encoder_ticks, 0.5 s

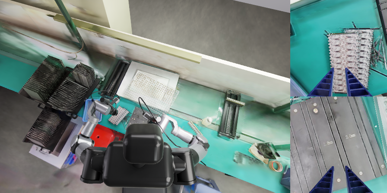R joints -26 -39 47 -118 -34 74 -81, 300 -61 62, 25 36 -90, 80 -60 -1, 22. L joints -23 39 -14 -102 44 88 101, 389 237 89, 23 -18 -96, -61 -79 0, 22. Camera 20 -39 1330, 38 1 -93, 1 -100 -1
1752,1606,2579,700,1660,2885,1123,22,1784,2495,1893,883,2552,3044,3192,22

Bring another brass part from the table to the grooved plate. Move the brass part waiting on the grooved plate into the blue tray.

1838,1550,2534,645,1690,2883,1170,23,1782,2426,1806,812,2472,3073,3115,23
